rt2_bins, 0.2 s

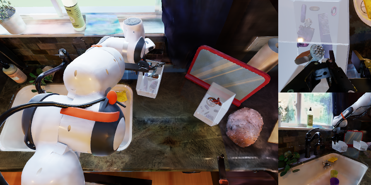R 694 -101 93, -1 -9 -100, 11 99 -9, 37. Camera 165 -171 850, 47 7 -88, 13 -99 -1

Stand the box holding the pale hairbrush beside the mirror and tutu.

0 128 128 128 128 128 128 159
